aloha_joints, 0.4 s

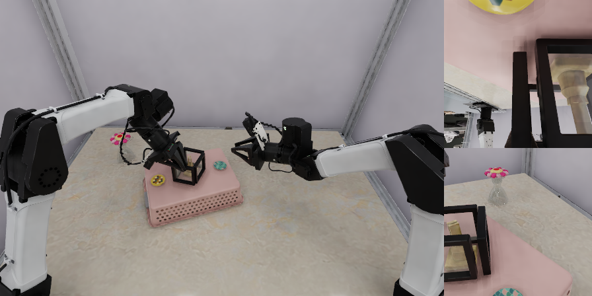R joints 33 109 64 31 -31 -9, 407 -41 175, 43 88 -22, 90 -43 1, 25. L joints -27 119 109 -71 36 -106, 341 116 155, -16 -57 -80, 97 -25 -1, 10. Camera -170 11 650, 77 -1 -64, 0 -100 2
[-0.474, 2.085, 1.910, -1.248, 0.620, -1.844, 0.10, 0.574, 1.908, 1.115, 0.543, -0.539, -0.155, 0.26]

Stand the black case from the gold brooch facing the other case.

[-0.465, 2.104, 1.909, -1.218, 0.621, -1.837, 0.00, 0.574, 1.908, 1.115, 0.543, -0.539, -0.155, 0.27]
